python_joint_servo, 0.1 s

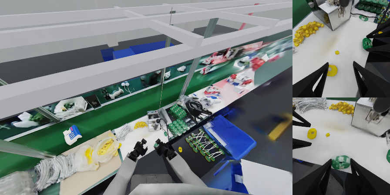R joints 11 -12 26 71 2 -9 14, 393 -40 30, 54 48 -69, 64 -77 -4, 51. L joints -16 12 -21 -78 -7 13 13, 392 86 49, 58 -39 -72, -59 -81 -4, 67. Torso joints -30. Base. Camera 157 60 1028, 65 0 -76, -1 -100 0
right.servo_j([0.195, -0.214, 0.459, 1.240, 0.043, -0.157, 0.243])
right.gripper.move(0.051)
left.servo_j([-0.276, 0.218, -0.360, -1.355, -0.123, 0.220, 0.224])
left.gripper.move(0.067)
torso.move(-0.030)
base.move(0.000, 0.000, 0.000)

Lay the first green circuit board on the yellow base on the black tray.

right.servo_j([0.230, -0.235, 0.446, 1.292, 0.039, -0.174, 0.241])
right.gripper.move(0.047)
left.servo_j([-0.243, 0.199, -0.385, -1.321, -0.139, 0.190, 0.227])
left.gripper.move(0.068)
